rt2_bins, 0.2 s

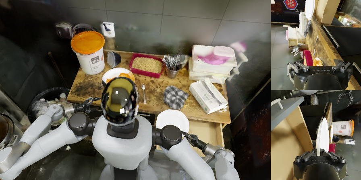R 185 -333 45, 59 74 -32, 20 25 95, 10. L 274 232 126, 58 -73 -36, -22 28 -93, 99. Camera -360 -113 1205, 58 10 -81, 16 -99 0

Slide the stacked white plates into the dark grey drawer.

0 123 120 126 128 128 128 255 127 137 130 128 130 131 5
